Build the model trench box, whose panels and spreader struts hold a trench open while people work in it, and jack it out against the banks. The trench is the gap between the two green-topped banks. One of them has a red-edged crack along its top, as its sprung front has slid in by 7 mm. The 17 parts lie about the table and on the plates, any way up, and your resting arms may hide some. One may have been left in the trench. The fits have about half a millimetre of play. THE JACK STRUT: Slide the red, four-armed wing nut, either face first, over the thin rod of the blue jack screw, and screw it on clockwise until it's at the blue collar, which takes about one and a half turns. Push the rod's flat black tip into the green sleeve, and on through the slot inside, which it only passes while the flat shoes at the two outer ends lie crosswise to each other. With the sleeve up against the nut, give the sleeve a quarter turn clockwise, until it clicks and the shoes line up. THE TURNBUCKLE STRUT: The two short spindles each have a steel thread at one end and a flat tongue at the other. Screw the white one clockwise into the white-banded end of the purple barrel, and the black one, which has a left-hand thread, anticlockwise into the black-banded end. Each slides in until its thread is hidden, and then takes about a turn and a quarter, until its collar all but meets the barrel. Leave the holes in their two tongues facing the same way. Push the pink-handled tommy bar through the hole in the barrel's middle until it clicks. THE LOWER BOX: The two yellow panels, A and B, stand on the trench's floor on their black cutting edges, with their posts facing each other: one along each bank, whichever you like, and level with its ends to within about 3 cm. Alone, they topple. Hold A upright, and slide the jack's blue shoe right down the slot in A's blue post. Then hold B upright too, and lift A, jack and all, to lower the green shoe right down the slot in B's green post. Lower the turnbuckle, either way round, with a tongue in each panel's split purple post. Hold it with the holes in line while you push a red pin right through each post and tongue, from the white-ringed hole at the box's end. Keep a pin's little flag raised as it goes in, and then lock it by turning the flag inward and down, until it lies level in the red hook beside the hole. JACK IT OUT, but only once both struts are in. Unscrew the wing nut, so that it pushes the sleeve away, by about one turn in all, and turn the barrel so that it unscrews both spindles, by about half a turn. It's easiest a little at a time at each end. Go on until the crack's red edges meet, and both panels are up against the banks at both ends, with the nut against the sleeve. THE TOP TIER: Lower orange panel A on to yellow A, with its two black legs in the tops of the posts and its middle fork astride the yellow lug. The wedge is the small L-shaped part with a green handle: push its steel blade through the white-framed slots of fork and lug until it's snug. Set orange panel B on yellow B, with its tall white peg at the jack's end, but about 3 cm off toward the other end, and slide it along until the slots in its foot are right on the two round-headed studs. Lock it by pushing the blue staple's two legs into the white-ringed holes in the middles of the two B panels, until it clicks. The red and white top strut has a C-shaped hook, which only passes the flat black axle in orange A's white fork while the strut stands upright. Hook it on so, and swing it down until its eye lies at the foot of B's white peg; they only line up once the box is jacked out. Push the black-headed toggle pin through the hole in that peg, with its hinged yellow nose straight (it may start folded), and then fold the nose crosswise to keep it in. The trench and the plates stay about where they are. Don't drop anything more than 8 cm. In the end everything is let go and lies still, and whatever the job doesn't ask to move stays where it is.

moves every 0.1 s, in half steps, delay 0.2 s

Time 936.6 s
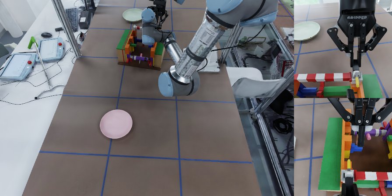C555 R522709570490586449402501521015 L514702553514573567598500479000

L502504508
L502502506
L500502504
hold
